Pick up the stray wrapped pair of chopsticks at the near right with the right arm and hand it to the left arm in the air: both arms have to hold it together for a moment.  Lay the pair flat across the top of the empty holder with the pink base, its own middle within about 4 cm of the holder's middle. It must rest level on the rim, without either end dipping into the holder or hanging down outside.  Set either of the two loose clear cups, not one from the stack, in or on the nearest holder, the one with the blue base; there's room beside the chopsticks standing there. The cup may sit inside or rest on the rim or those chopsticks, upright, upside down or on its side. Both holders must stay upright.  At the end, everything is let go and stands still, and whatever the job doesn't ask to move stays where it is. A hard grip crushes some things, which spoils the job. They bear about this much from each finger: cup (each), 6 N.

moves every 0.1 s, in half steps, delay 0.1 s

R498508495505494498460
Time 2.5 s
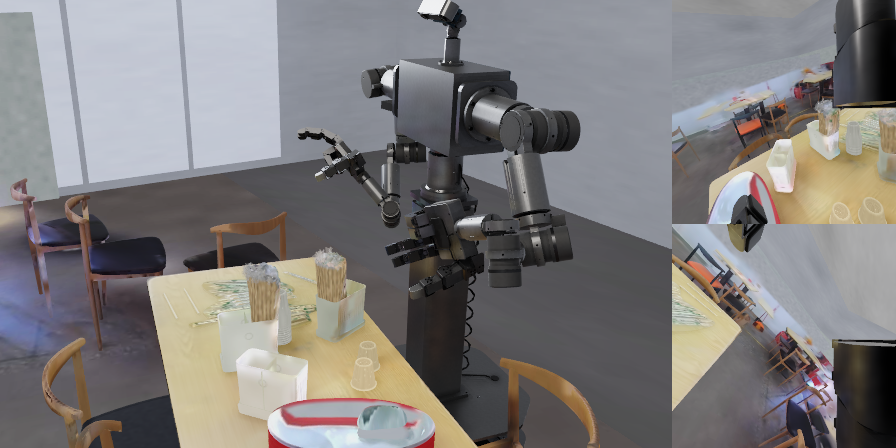C520 R482651807413539468534500406162e552645835 L536648590412535468458471586168e598638590

R494516492511490493460
R492530482522480487460
R489544473530470481460
R489548473533466480460
R487550472533464480463
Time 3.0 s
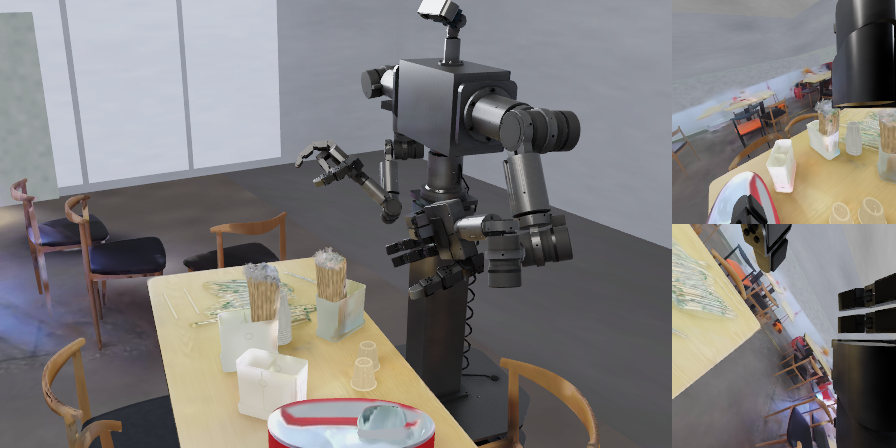C520 R480661800430560460558514420058e548642846 L536648590412535468458471586168e597638590

R487550472535466479482
R487548472535466479500
R487548470533464480500
R487548472535464481500
R485548471535466481500
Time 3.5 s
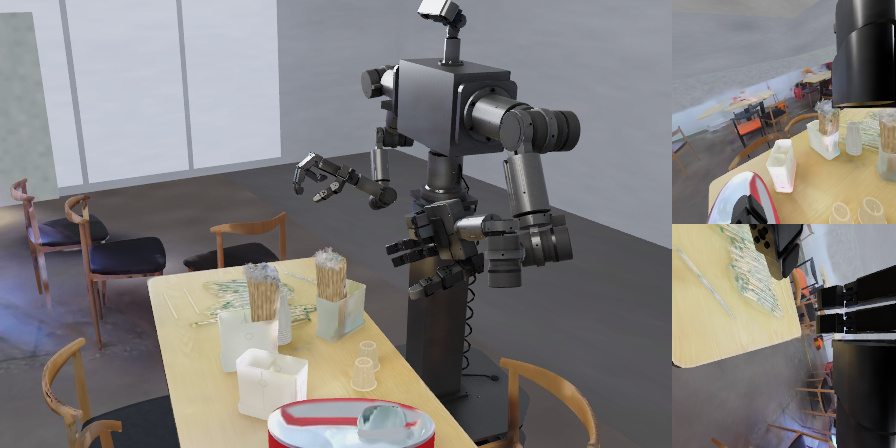C520 R477675791459584465584521451047e539633861 L536648590412535468458471586168e597638590

R484548473535466481500
R484546473533466480500
R482546472535466481500
R483546471535464481500
R483544471533466480500
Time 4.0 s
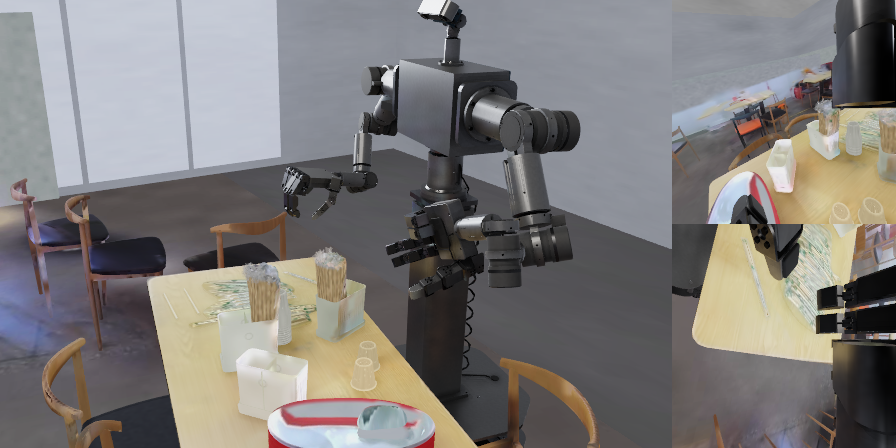C520 R474687782484597484598514485047e527624869 L536648590412535468458471586168e597638590

R480544472535466481500
R478544471535466481500
R473556469531466484500
R472568465531464484500
R469580468520474492500
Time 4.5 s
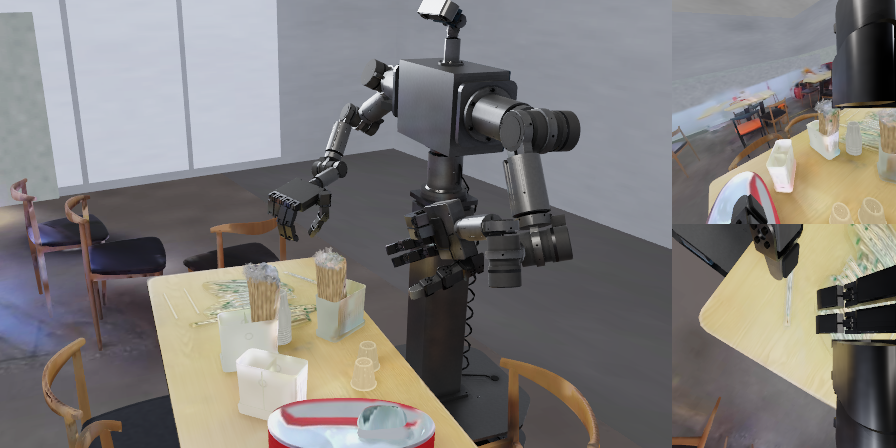C520 R469706772504599514597493523047e510620863 L536648590412535468458471586168e597638590

R470586470506482500500
R480582480504488499500
R485566484502492501500
R489542490
R493526495503498499500
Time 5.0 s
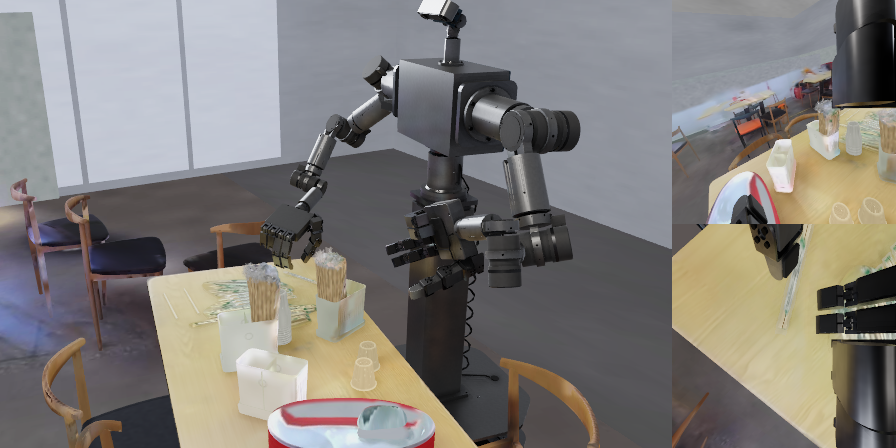C520 R466722768503599517594492532048e502625849 L536648590412535468458471586168e597638590

R496512499
R496504501
R497502503
hold
hold
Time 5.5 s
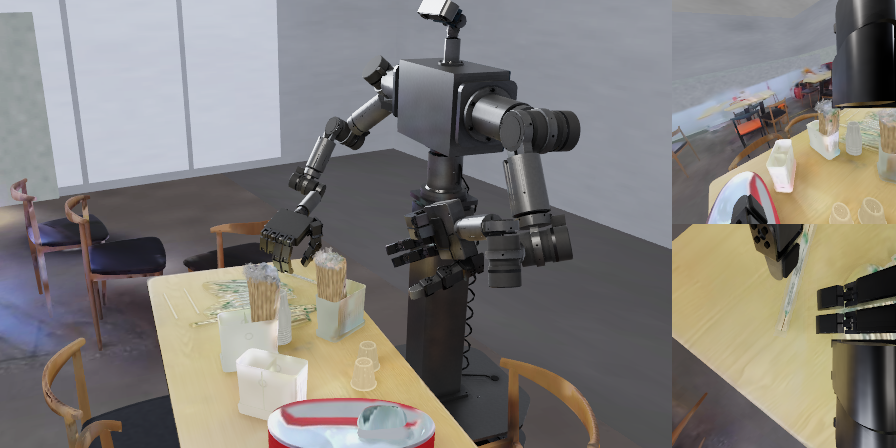C520 R466724768503598517594491533048e501626846 L536648590412535468458471586168e597638590

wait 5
R498500499
R497502501
R497504503
R497504501
R497504501
R497504501
R497502501
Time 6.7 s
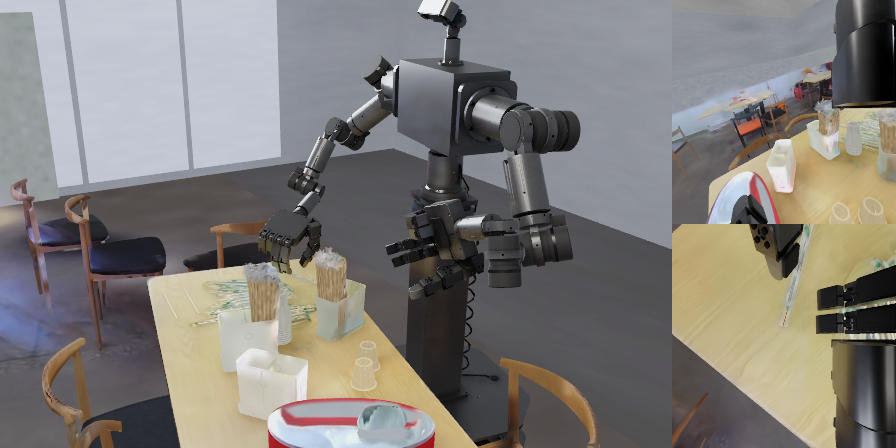C520 R465725768503598518594491532048e501626845 L536648590412535468458471586168e597638590

R497502501
R497504503
R497504503
hold
R498502499
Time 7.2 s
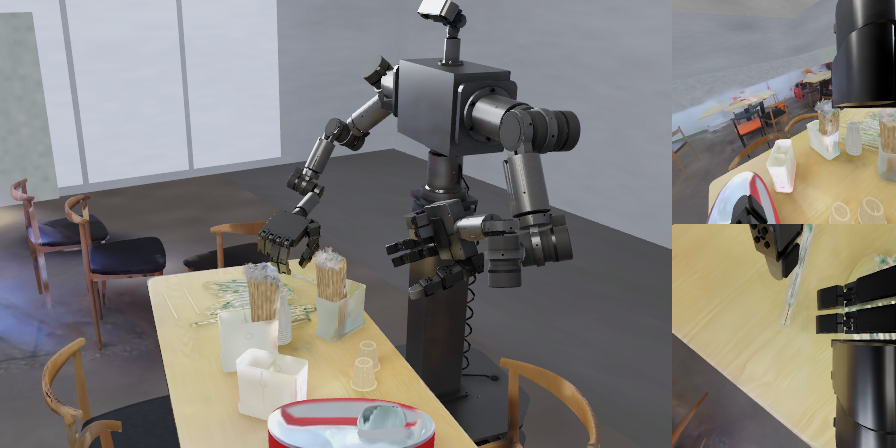C520 R464726769503598518594491532048e501627844 L536648590412535468458471586168e597638590

R501504498
R501504498
R500504500
R500504500
R500504500
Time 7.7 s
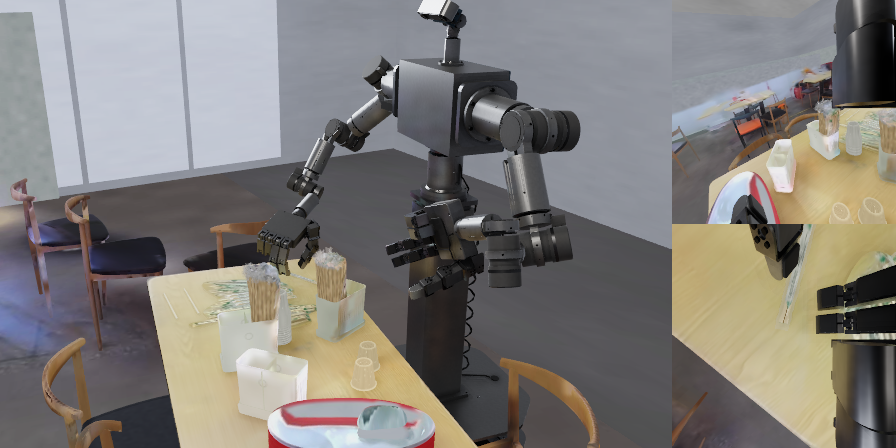C520 R464726768503598518594491533048e501627843 L536648590412535468458471586168e597638590

R500504500
R500506500
R500506500
hold
R501502498
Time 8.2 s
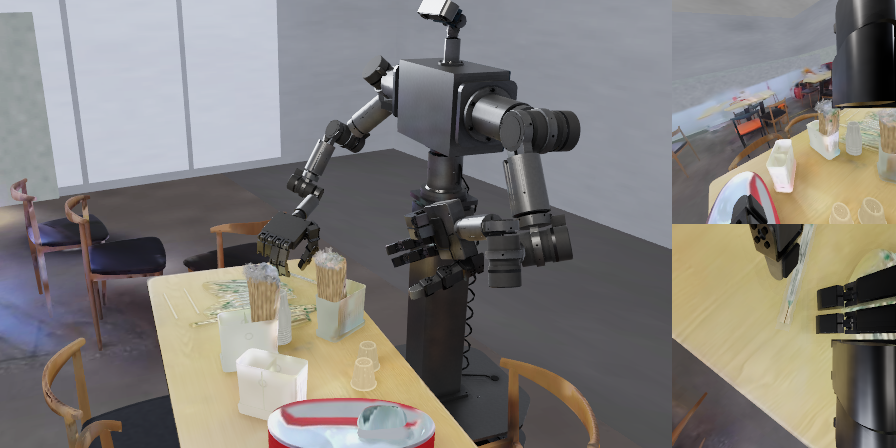C520 R464727768503598517594491532048e502628842 L536648590412535468458471586168e597638590

R501504498
R500506500
R500506500
hold
R500504500
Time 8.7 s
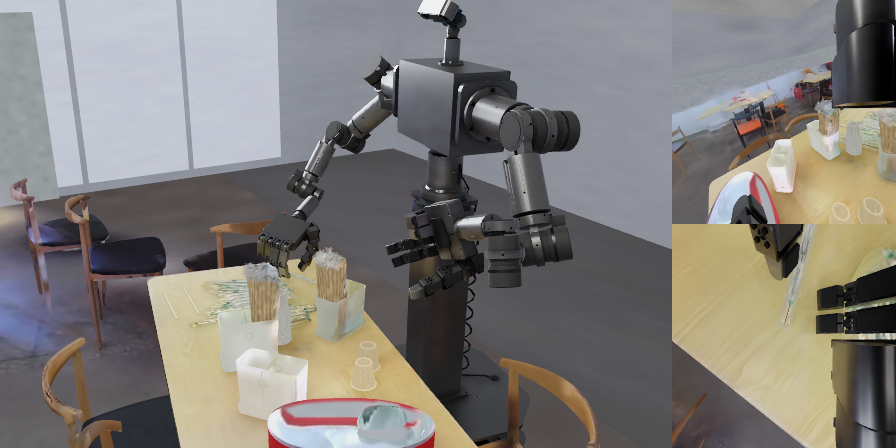C520 R464728768503598518594491533048e502629840 L536648590412535468458471586168e597638590

R500504500
R500504500
R500504500
R500504500
R500500500
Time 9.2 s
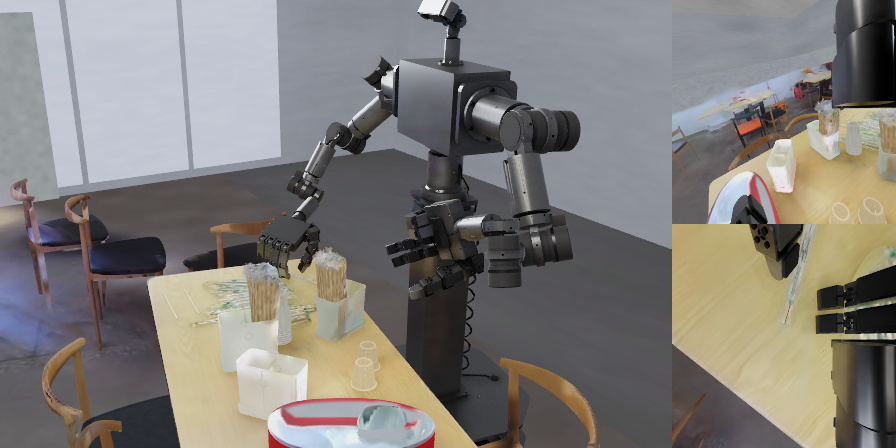C520 R463729768503598517594492533047e502630840 L536648590412535468458471586168e597638590

R500500500
hold
hold
R516500510
R532500522
R538500537500496500500
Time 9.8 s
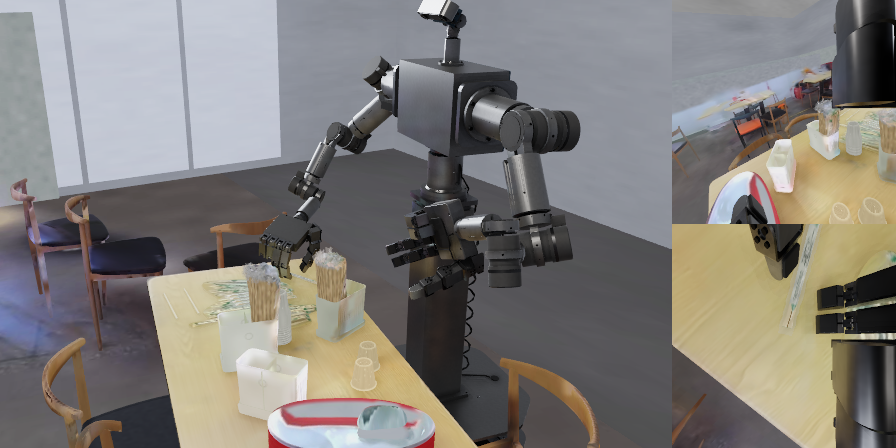C520 R468729771503599517594492534047e503629843 L536648590412535468458471586168e597638590

R539502546500492500500
R530502536500494500500
R523502525500496500500
R521500484492498506500
R521498448481498510500
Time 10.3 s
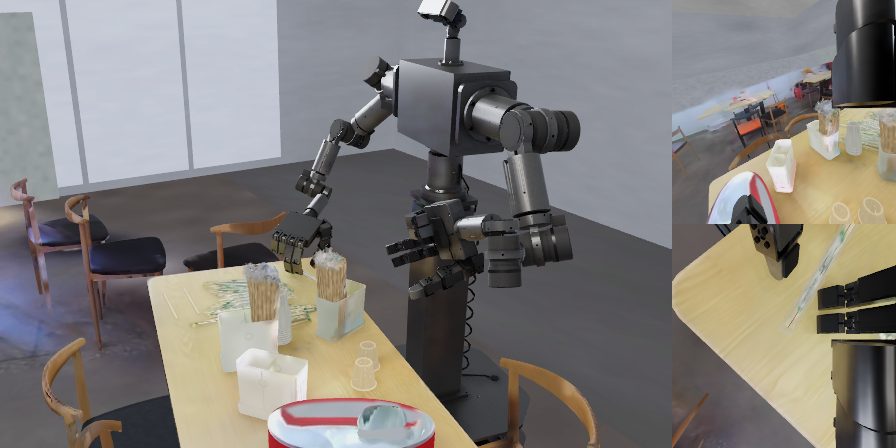C520 R474730777499599516593495538047e506630846 L536648590412535468458471586168e597638590

R521500446480498508500
R517502457485500507500
R509502476492500504500
R504502495
R501500498
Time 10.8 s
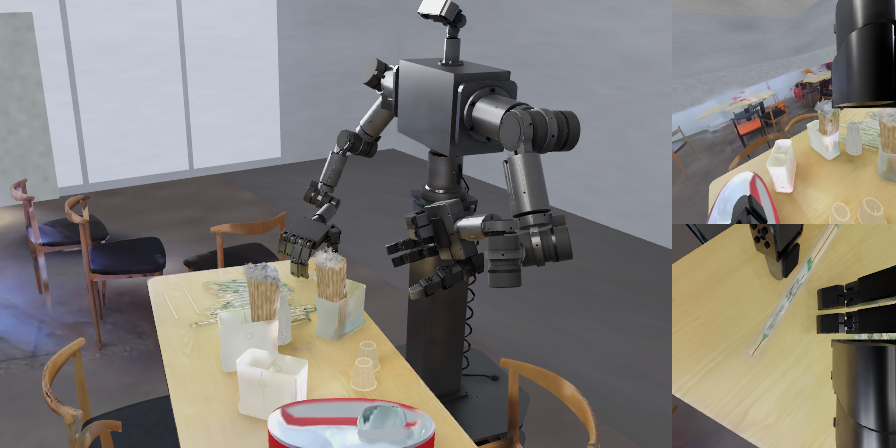C520 R479729767495600503592504539047e511636839 L536648590412535468458471586168e597638590

hold
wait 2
R496506501500500500484
R491510501500500500484
R494512500
R498514499
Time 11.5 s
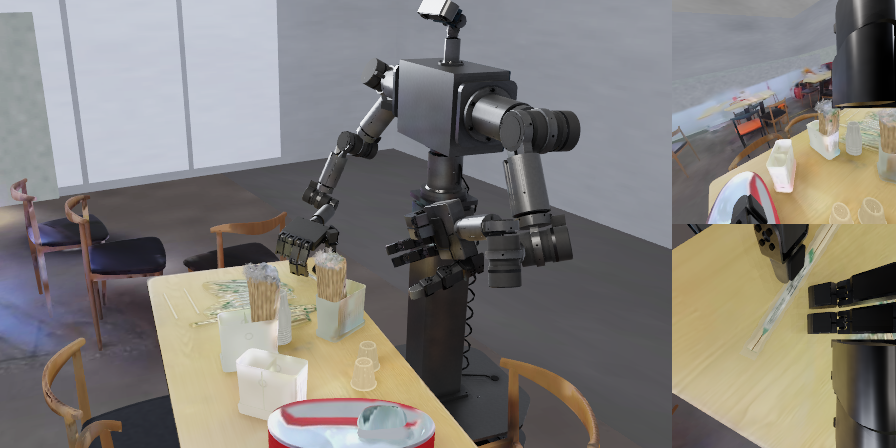C520 R477731767494600503592504539031e512637837 L536648590412535468458471586168e597638590

R502508501
R503502499
hold
hold
hold
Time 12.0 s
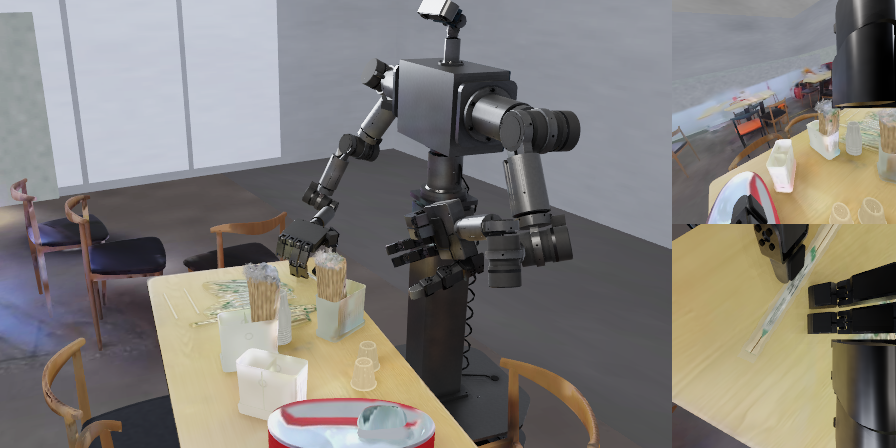C520 R477732767494600503592504539031e513639834 L536648590412535468458471586168e597638590

R500502500500500500492
R500506500500500500492
R500508500
R500504500
hold
hold
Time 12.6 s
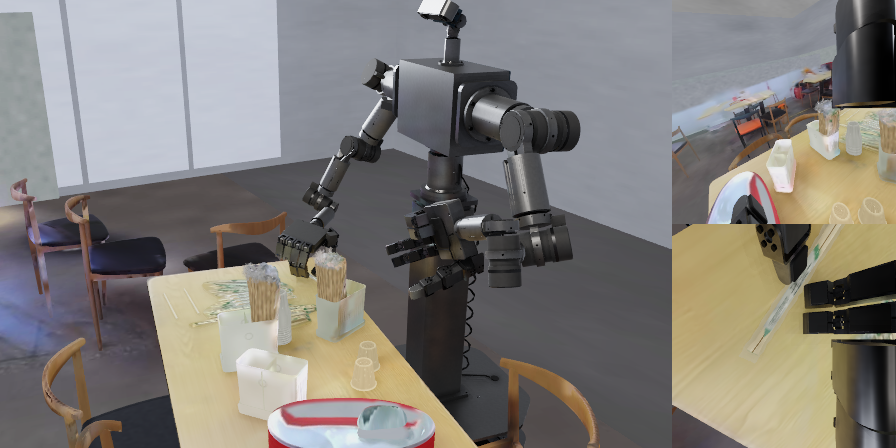C520 R477733767495600503592504538024e515640831 L536648590412535468458471586168e597638590

R500502500
R500504500
hold
hold
hold
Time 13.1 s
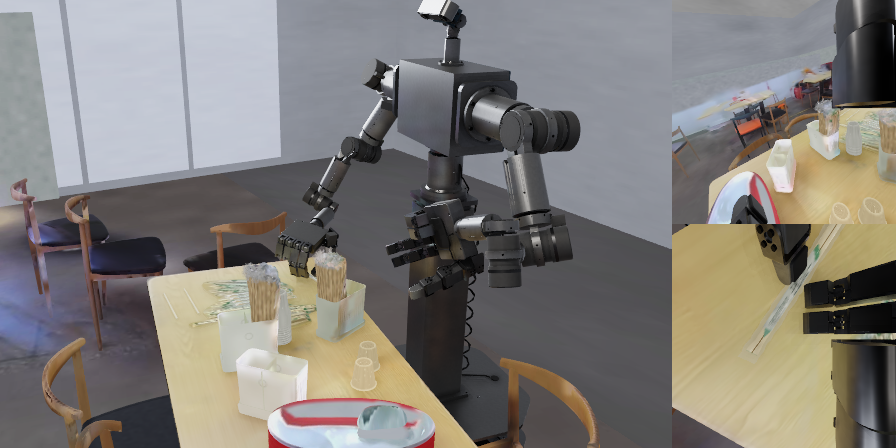C520 R477733767495600502592504538024e515640830 L536648590412535468458471586168e597638590

hold
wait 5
R500500500500500500490
R500500500500500500490
hold
hold
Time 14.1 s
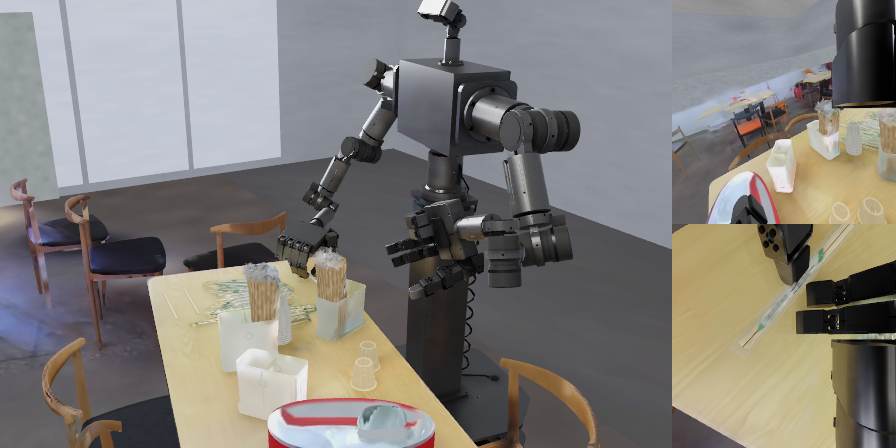C520 R477733767495600503592504538015e515640831 L536648590412535468458471586168e597638590

hold
hold
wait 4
R500488500 L497498514502502501460
R500476500 L495496526501506503460
R499456502 L490492552505512504460
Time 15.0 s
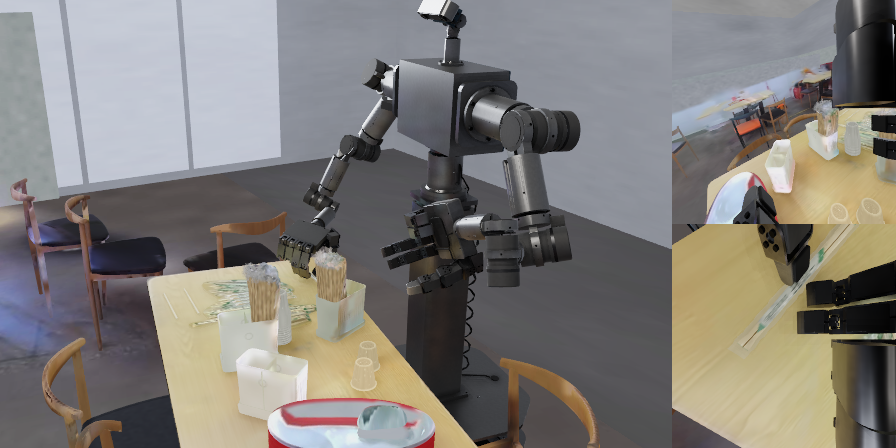C520 R478731767495600503592503539015e513636837 L536648592411535470459470586128e597639592

R497442503 L488490576507516505460e508512518
R505412491494502492500 L484488586508518507460e517512519
R511388481489502483500 L489492590509520505466
R520402462481502470500 L485488590508520507486
R527426448474504459500 L484486592508518507500
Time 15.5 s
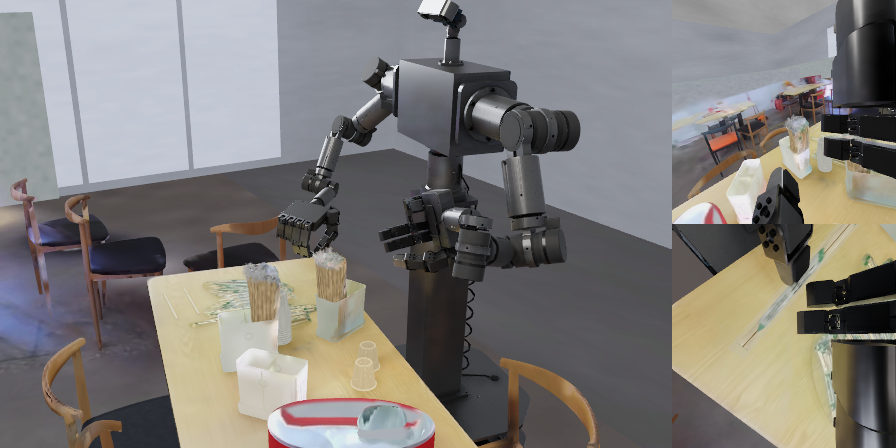C520 R480708762509599495593493537015e506626854 L532645615406531489477462589056e596642598

R530436445472504458500 L484486592508518507500e501508522
R533438444472504458500 L483488589508520507500e503504516
R531438443472504458500 L487492589507520505500
R533438444472504458500 L487486591508520507500
R532438441472504458500 L485486590508520507500
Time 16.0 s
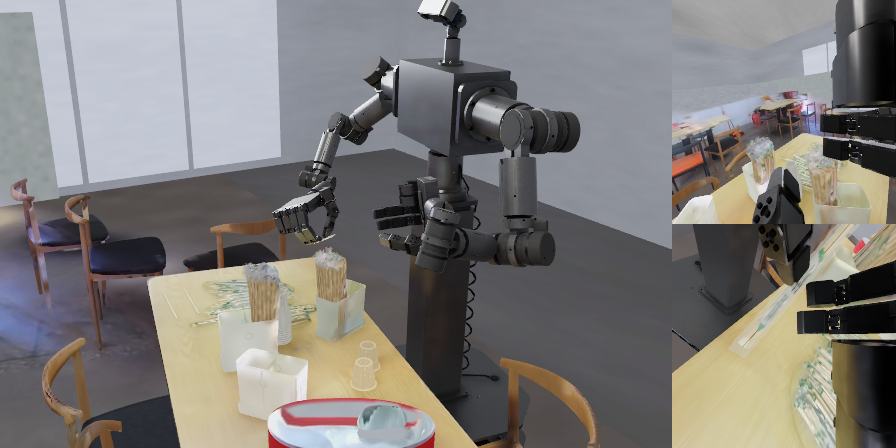C520 R490689745551579466584463540015e504625852 L527641643403524510497454589056e591643608

R532438441473504456500 L485486590508518507500
R534440442473504456500 L485486590508518507500
R535440443472504458500 L485486590509520505500
R535438443471504458500 L485486590509520505500
R535438443471504456500 L485486590508518507500
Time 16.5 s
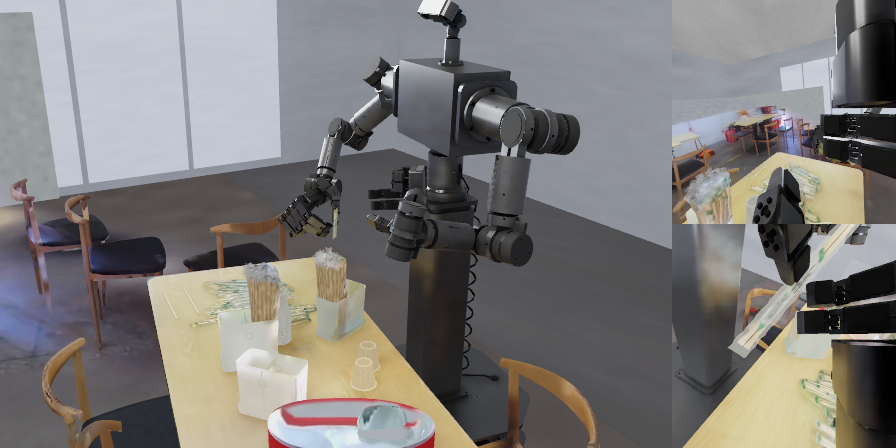C520 R500672729575539447565443550015e505629845 L522637667406516528516447584056e584642619

R536440441473504456500 L485488590508518507500
R536438441473504456500 L487488591509520505500
R535440443473504456500 L487486589509520505500
R535442443472504458500 L486486586508518507500
R530450451478502467500 L487488572506516506500
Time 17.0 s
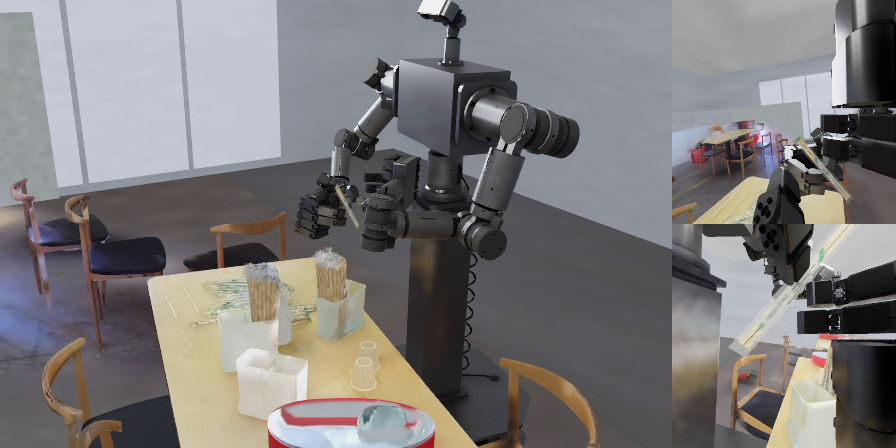C520 R509655713580492440541435564015e510636835 L518634691411507545533443575056e576638628

R524460462482502472500 L490490558505512504500
R515472476488502481500 L495494538504508501500
R512484485493500489500 L498496523
R505494493496500494500 L499498510
hold
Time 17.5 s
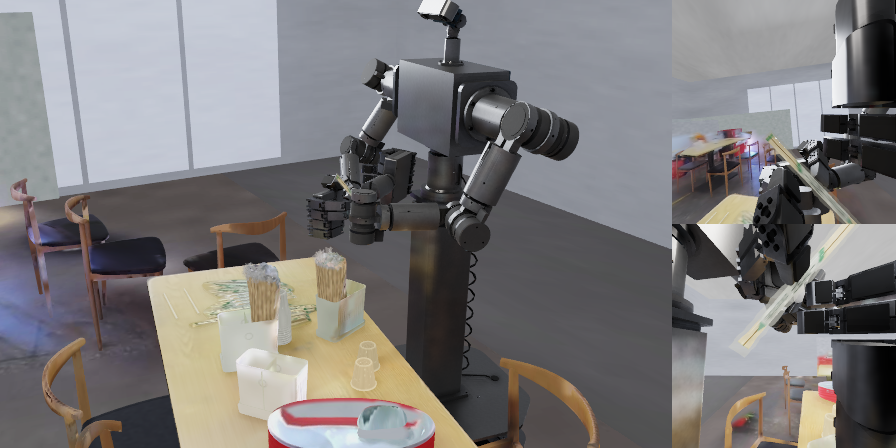C520 R512650708577477441534436569015e514639830 L517633698413505550538442572056e572634631

hold
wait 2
L484500509
L469498516
L451496525
L438494531
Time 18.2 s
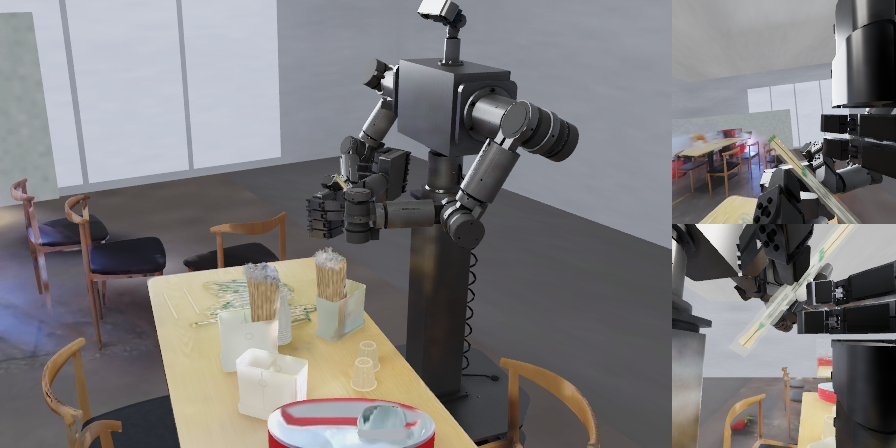C520 R511650708577477441534436569015e514640829 L508633703413505550538442572056e567630632

L455494524
L474496514
L487498506
hold
hold
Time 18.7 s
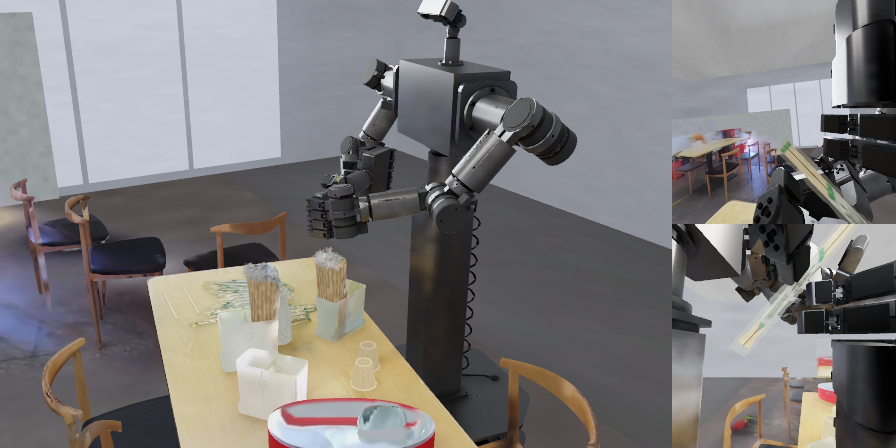C520 R511650708577477441534436569015e514640829 L504632706414505550538442572056e561623633

hold
L498498499500502500491
L496496499500502500491
L496496499500500500483
L496498501500500500483
L497500501500500500483
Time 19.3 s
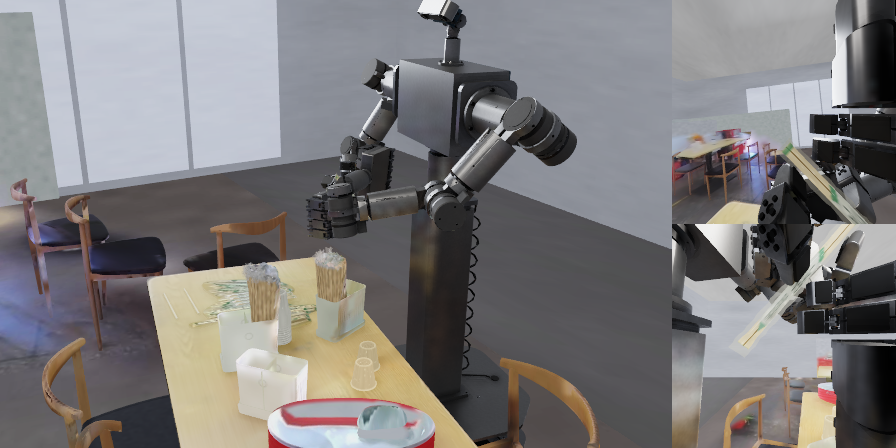C520 R511650708577477441534436569015e514640829 L503632706414506551539442572026e560622633

L497500501500500500487
hold
hold
hold
hold
hold
